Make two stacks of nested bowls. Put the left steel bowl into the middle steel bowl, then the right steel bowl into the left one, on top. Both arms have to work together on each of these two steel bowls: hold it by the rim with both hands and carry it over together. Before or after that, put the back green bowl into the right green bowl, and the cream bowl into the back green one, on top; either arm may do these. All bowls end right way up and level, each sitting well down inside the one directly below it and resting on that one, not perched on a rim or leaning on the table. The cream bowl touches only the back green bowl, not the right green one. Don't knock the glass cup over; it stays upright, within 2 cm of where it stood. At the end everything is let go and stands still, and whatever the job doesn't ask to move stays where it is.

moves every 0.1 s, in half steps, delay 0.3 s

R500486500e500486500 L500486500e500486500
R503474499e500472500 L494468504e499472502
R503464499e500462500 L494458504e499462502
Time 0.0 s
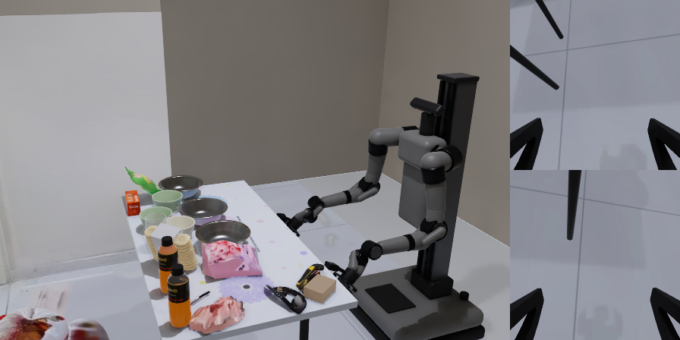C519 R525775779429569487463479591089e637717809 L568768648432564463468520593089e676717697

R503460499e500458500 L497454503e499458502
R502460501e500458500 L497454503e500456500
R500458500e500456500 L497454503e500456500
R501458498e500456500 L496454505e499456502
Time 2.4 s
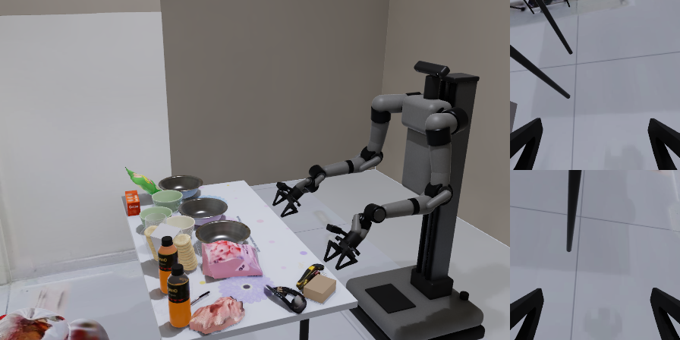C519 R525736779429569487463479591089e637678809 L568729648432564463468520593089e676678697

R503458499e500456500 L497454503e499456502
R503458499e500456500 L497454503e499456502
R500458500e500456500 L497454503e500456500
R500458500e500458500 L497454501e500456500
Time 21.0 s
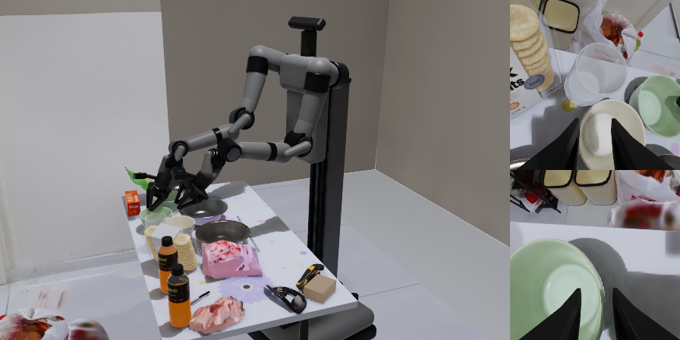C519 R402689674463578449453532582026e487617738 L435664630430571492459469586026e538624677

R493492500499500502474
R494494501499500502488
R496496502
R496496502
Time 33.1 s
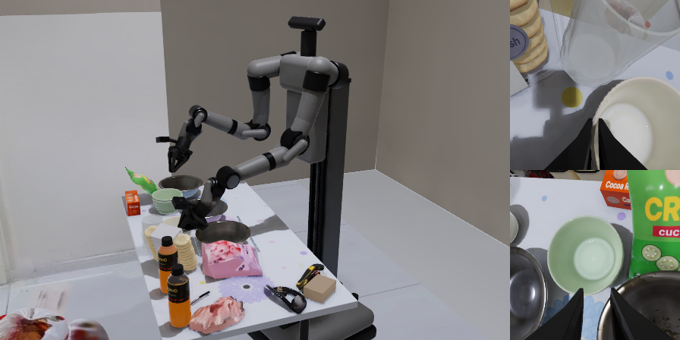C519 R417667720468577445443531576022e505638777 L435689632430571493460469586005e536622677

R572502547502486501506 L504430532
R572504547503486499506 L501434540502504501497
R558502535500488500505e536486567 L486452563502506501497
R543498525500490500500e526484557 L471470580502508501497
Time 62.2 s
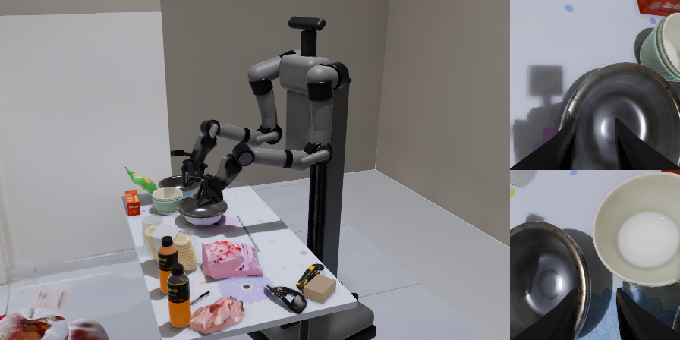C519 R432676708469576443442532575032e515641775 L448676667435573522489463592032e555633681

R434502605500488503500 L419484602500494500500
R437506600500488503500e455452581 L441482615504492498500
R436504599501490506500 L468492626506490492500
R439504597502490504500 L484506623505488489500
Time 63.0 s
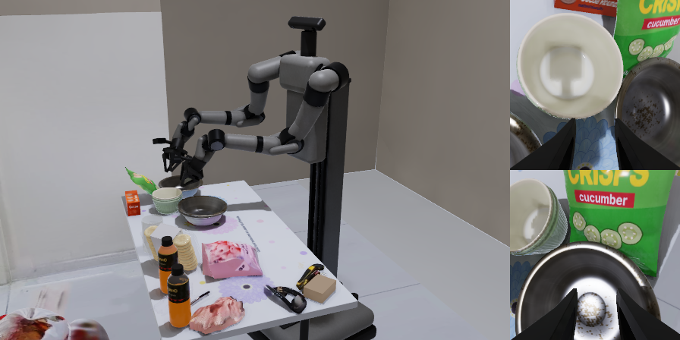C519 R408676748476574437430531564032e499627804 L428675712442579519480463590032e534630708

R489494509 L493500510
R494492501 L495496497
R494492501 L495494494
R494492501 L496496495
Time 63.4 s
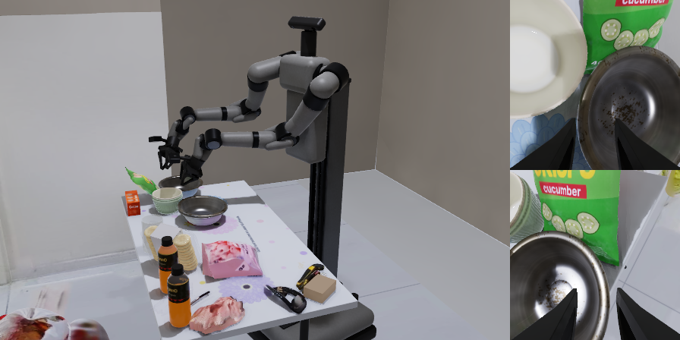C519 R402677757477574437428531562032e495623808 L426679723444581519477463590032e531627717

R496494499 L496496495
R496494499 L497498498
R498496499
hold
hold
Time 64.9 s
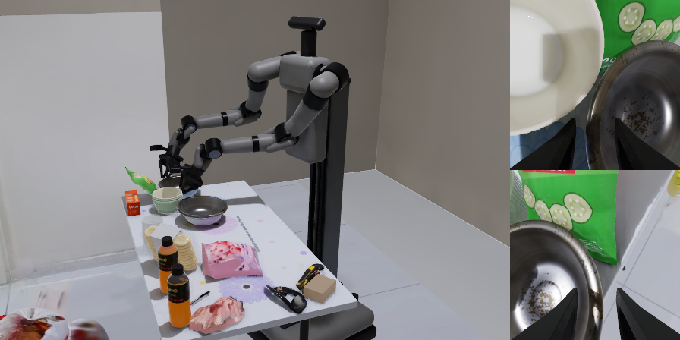C519 R403688756477573436427530561032e495624805 L425689723443580520475460588032e530627716

R498500499500500500468 L497494498498502499468
R501502498500500500482 L498496499498502499482
R501504503500502500492 L501500496498500499494
R501504503500502500492 L501500496498500499494
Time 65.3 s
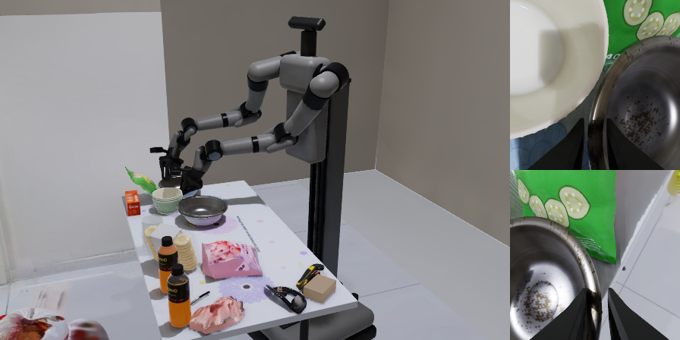C519 R403689756477573435427531561013e495625805 L425691724443580520475460588013e530627716

R501504503500502500492 L501500498498500499494
R499502504
R499500504
hold
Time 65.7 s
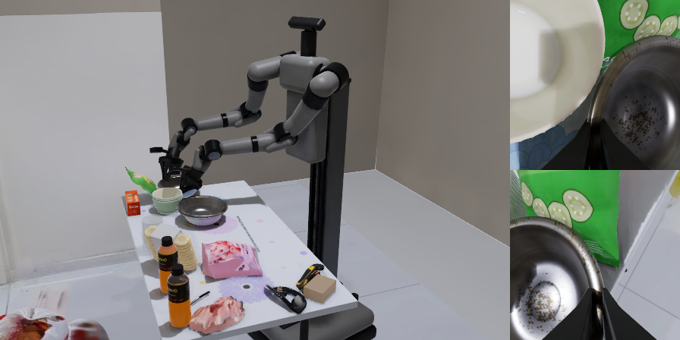C519 R403689755477572435427531560008e495625804 L424690723443580520476460588008e529627716

hold
R497480508 L499480504
R495462514 L498462510
R492444519 L494448515502502501494
R491440520 L491442516
R492440519502500501492 L493444517
R495442518 L496448519
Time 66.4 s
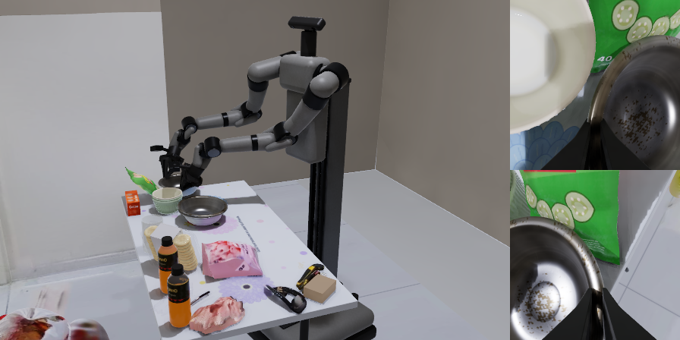C519 R403686756477572434428532561008e496625806 L424687724444581519476462589008e529626717

R497444518 L499448516501502498494
R497442515502500501492 L495446514
R505444496502502501492 L503450495503504499494e495490518
R516448477502504501492 L511454474503506499494e500496510
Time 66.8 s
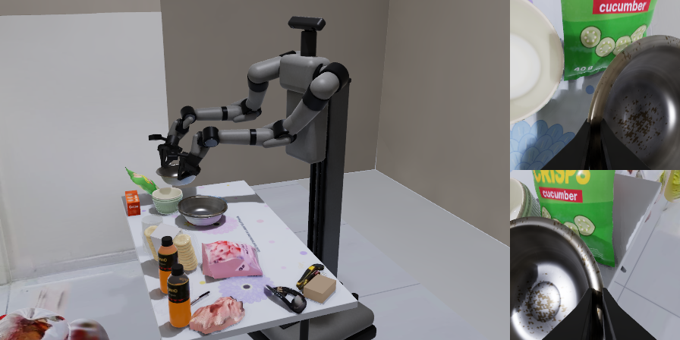C519 R401676759476572435428532562008e496623809 L423677727443580520477462589008e529625719

R526468455502506501492 L519472452503506499494
R533488442502506501492 L525490439503506499494
R524500458 L521500456
R524500458500504500492 L521500456500506500494
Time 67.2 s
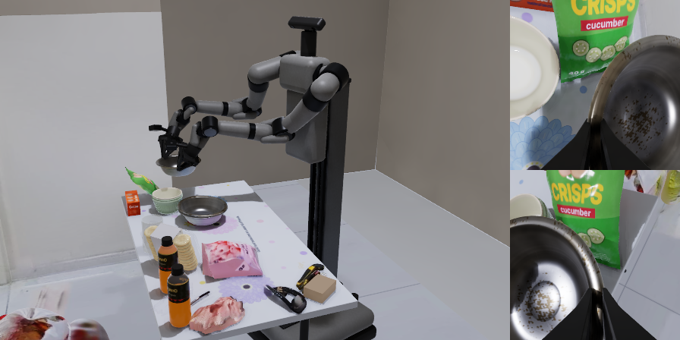C519 R403665758474572436430531564008e497622810 L423666725444580522480461590008e528624721

R528494446499506502492 L522496444502508501494
R521494456 L516496453
R521494459500504500492 L516496455500506500494
R529492447502504501492 L523496446502506501494
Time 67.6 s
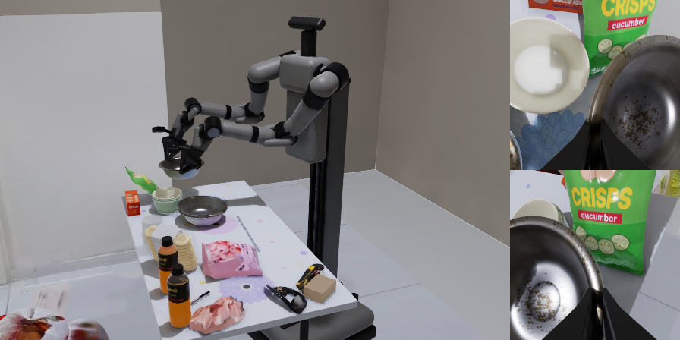C519 R408665748472573437432531567008e500627805 L427666714445580524483461590008e530627715

R524494456 L519494452
R521494459499504502492 L515492454499506502494
R528492446500506500492 L520494443502508501494
R524492456 L517494451
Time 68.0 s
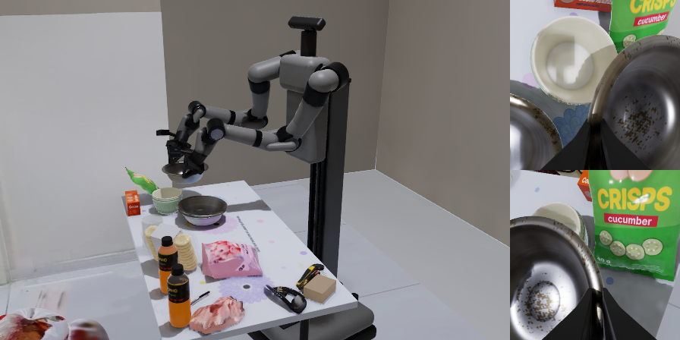C519 R413666739470573438434531569008e503632799 L431667705446580526485461591008e532629708

R521492459499504502492 L516490453500504500494
R527490448499506502492 L518490442500506503494
R521492456e509508477 L517492451
R523496460500504500492e510506482 L518496454500506500494
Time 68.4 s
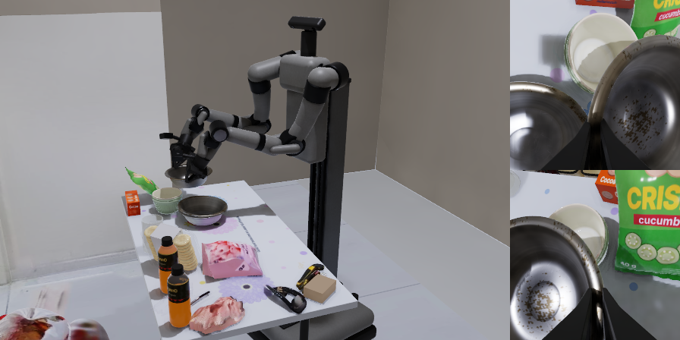C519 R418666729468573439437531571008e506636791 L435667694448581527488461591008e535630699

R528498449502504501492 L522498444502506501494e524488431
R523498457 L517498451e521488442
R522500462499504502492 L515500454499506502494
R525504454499506502492 L517502448500508503494
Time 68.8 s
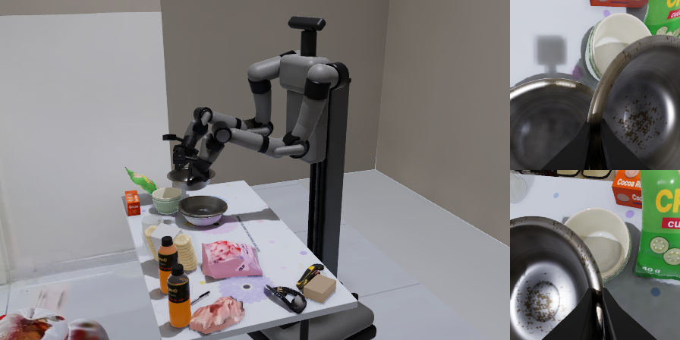C519 R423666720466573441439531573008e508638786 L439667685448581529491461592008e538629690

R525508461 L516502453
R520506468498504499492 L512502462
R517508468499504502492 L511504464502504501494
R521512466500504500492 L513506460
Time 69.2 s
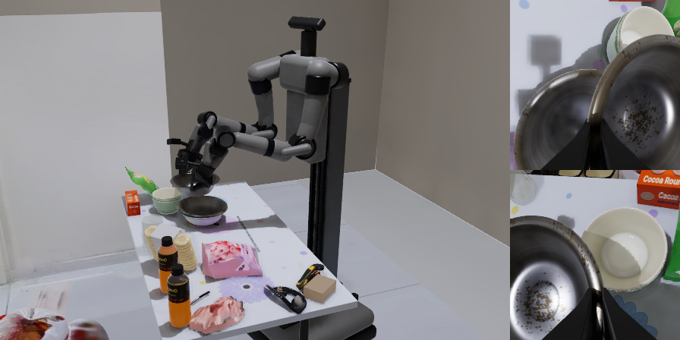C519 R428667710464573442441530575008e512640779 L443668674449581531494461592008e542626678

R517510475 L512504469502504501494
R514506480498502499492 L506500477e515482469
R510504485 L504500481
R509506487498502499492 L504500481
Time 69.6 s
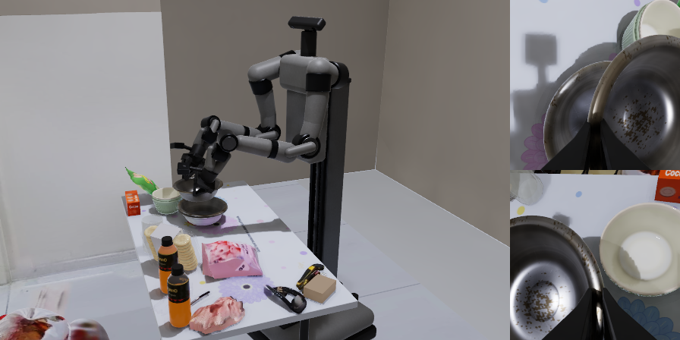C519 R432669703462573443442530576008e515641774 L446670667450581532496461592008e545624672

R509504487 L503500485500502503494
R508504489 L503500485
R508506489500502500492e518500478 L502500487500504503494
R507504490e519500477 L501498488
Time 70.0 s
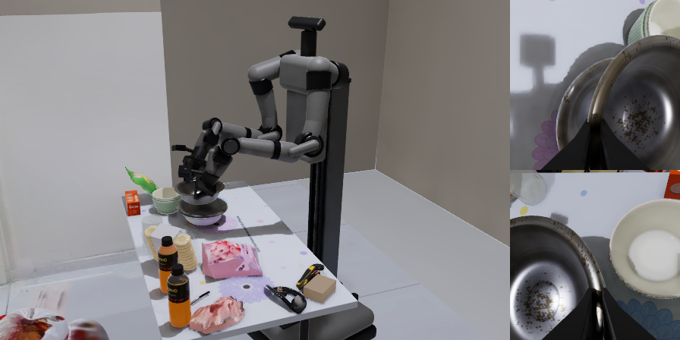C519 R434670700462572443443531576008e517641772 L447671664450580533497461592007e547622668

R506502495 L501496491
L498494499
R502498504 L499494502
R502498504 L499494502
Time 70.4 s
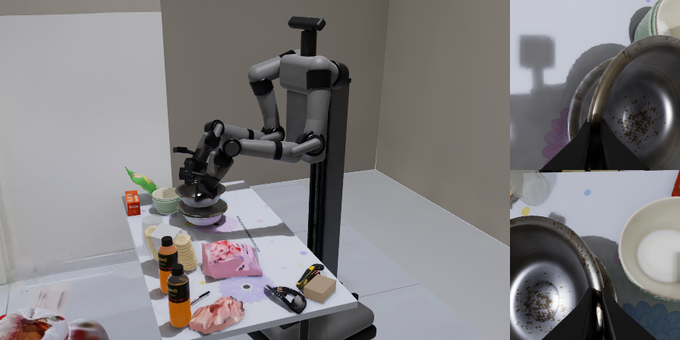C519 R435671697461572443444531577008e519642769 L448672661450580533498461592007e548621666

R500498503 L499494502
L499494502
L498494503
L498496503
hold
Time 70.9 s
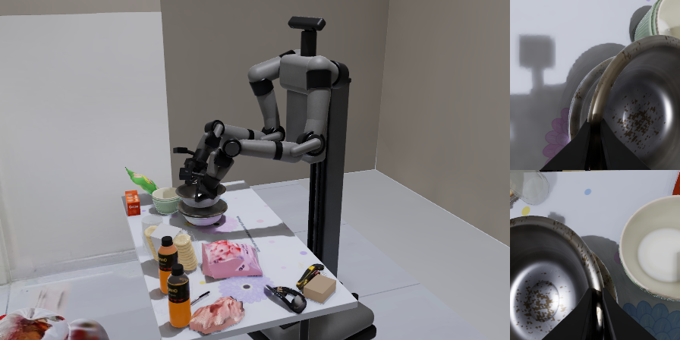C519 R435672697461572443444531577008e519642768 L448672661450580533498461592007e548621666

hold
R507512505502500501492 L505514503
R514526508503500502492 L513532506504500501494
R515540506 L513542506
R514546505 L512546504
R507542500 L506540499
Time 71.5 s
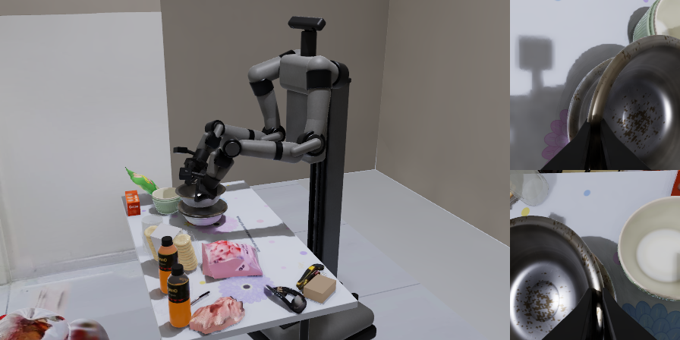C519 R435672698460572443444530577008e520642769 L448672661449579534500460592007e548621666

R504536498e508500496 L503534500
R503524500e507498493 L503522500
R504512501 L503510500
hold
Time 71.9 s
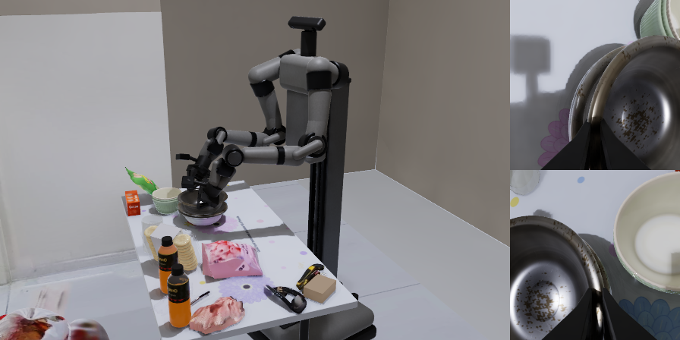C519 R436679698460572444444529577008e522642771 L449680662449579536500458591007e550622667

hold
R500502500503500500525 L500500500499498502527
R501502498503500500525 L500500500499498502527
R502500497500500500520 L501502498500500500521
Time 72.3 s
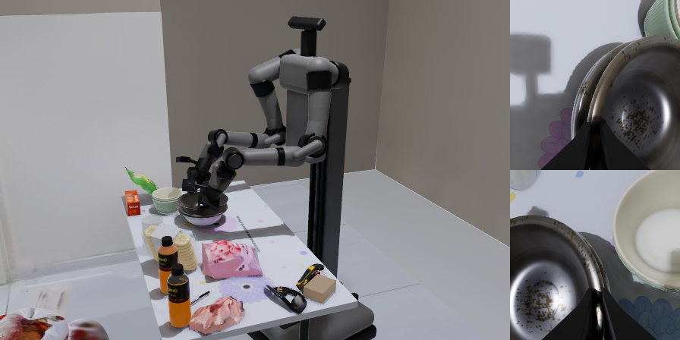C519 R437681698460572444444529577008e523642770 L450682662450579536499458591007e550622667

R503494492 L502502504
R503496492
R503496495
R502496497
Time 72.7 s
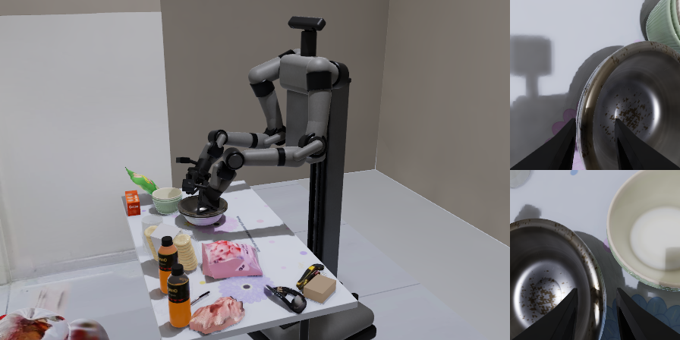C519 R436682699459573446444527578032e523642770 L449682661449579535499459591032e550623667

R501496496
R501496496
R501496496
R501498498
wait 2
R497480505 L500484493
R493462510 L500468486
R490438510 L506446487
R491428513 L510430490
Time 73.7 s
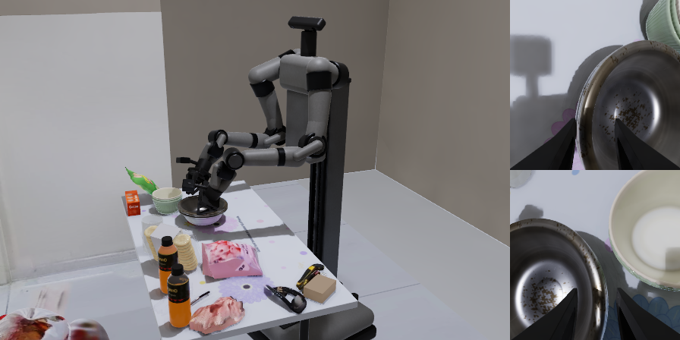C519 R437682699460573445444528578032e523642770 L450682662449579535499459591032e550623667

R494412513 L523424499
R495410518 L535426502
R491442533 L562450499
R490476546 L586480496
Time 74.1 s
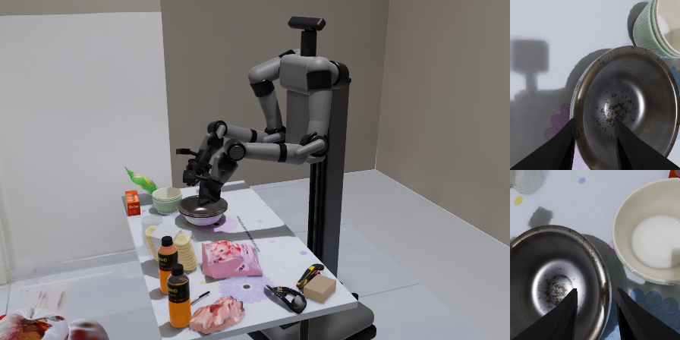C519 R437672701461574445444529578032e522642770 L451672661449578536500458591032e553622665

R495500535 L586506492499496494500
R504504515 L568512494499498494500
R504500501 L536506498e534492487
L514502498e515488486
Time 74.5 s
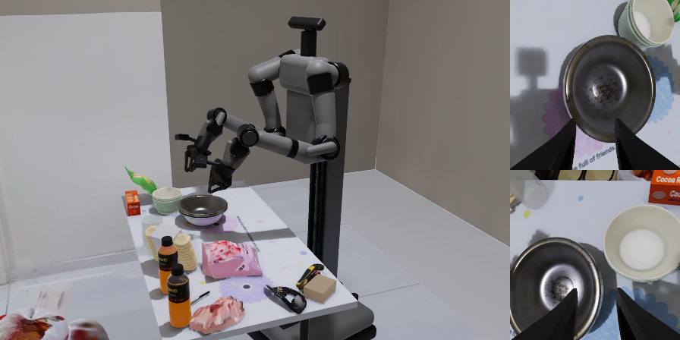C519 R435662707459573445445528578032e521642769 L462661660448578535500459591032e561624664

L500500493
L497498493
L497496493
L497496493
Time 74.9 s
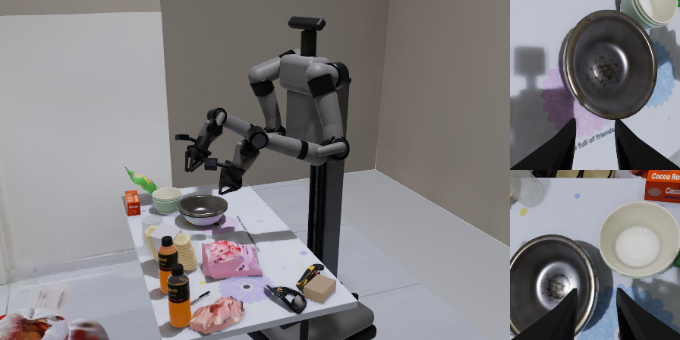C519 R435662708459573445445528578032e521642771 L469663661450579536500458591032e568625663

L499498494
hold
hold
hold
hold
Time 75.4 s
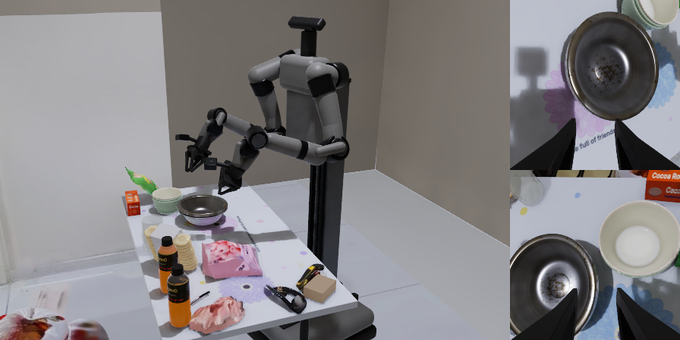C519 R435662708459573445444528578032e521642771 L469662660449579535499459591032e568624663

hold
hold
hold
hold
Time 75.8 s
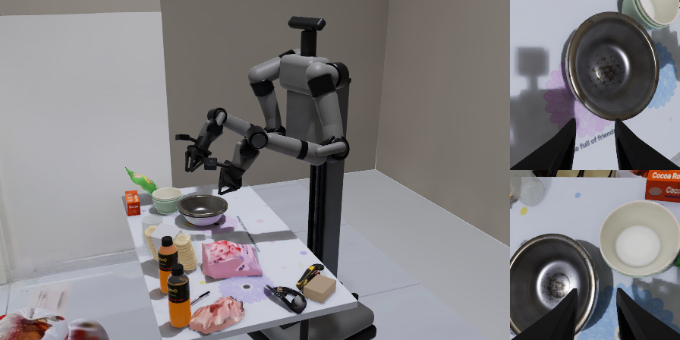C519 R436662708459573445444528578032e521642771 L469662660449579535499459591032e568624663

hold
hold
hold
hold
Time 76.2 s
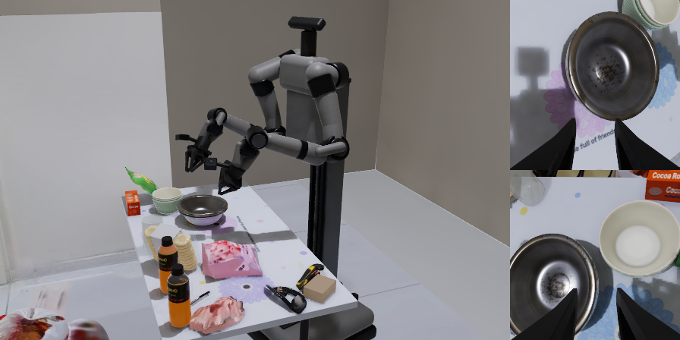C519 R436662708459573445444528578032e521642771 L469662660449579535499459591032e568624663

hold
hold
hold
hold
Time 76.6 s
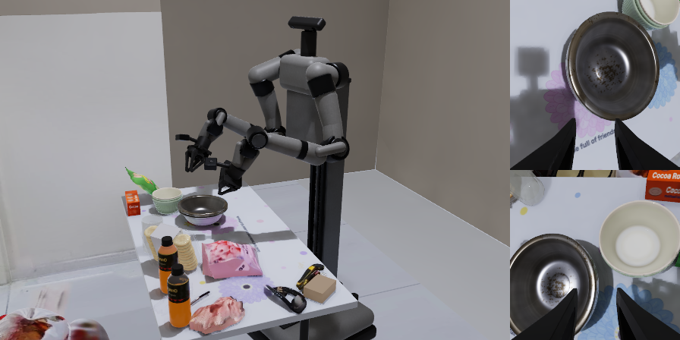C519 R436662708459573445444528578032e521642771 L469662660449579535499459591032e568624663

done
